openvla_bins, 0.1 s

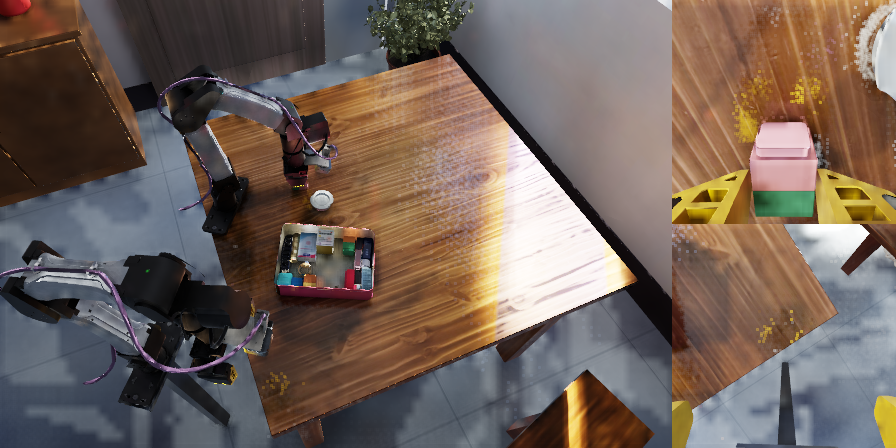R -175 223 836, 34 56 75, -18 83 -53, 93. L -108 -134 1337, 5 54 84, 7 84 -54, 31. Camera 1084, -1 -54 -84

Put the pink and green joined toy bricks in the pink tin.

128 128 128 128 128 128 255 125 122 115 127 126 131 71
